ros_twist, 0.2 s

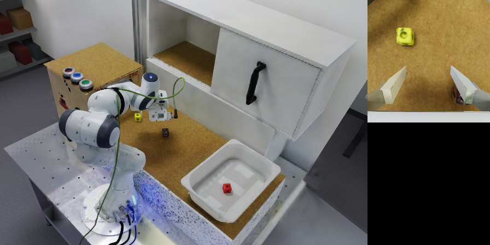R 332 163 89, 19 26 -95, 80 -60 -1, 78. Camera -550 -820 1177, 58 49 -65, 68 -73 6

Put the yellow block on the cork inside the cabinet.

twist: {linear: {x: -0.038, y: 0.141, z: 0.001}, angular: {x: 0.04, y: -0.04, z: -0.02}}
gripper: {position: 0.079}
